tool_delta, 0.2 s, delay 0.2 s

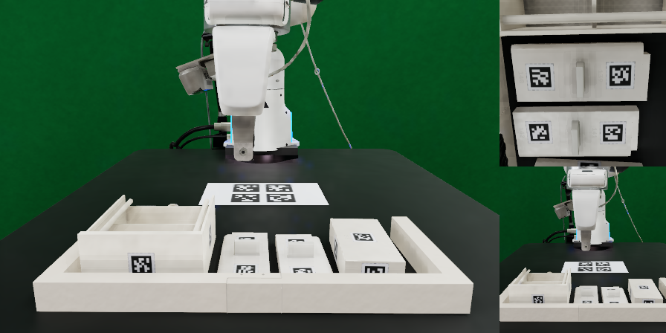R -5 74 437, -1 100 -2, 3 2 100, 79. Camera 214, 0 23 97, 100 0 0

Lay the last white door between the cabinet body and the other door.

R498521488497498499501
